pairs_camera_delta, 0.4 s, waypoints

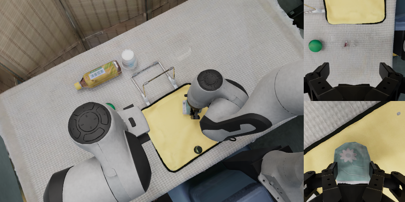R 167 24 1008, 0 26 97, 0 97 -26, 51. L -89 121 693, 2 27 96, 45 86 -25, 85. Camera 1018, 0 -26 -97

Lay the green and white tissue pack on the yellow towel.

R: position x=-3 y=+2 z=+5 rotation rx=+0.1 ry=-0.1 rz=+0.0 grip=-40
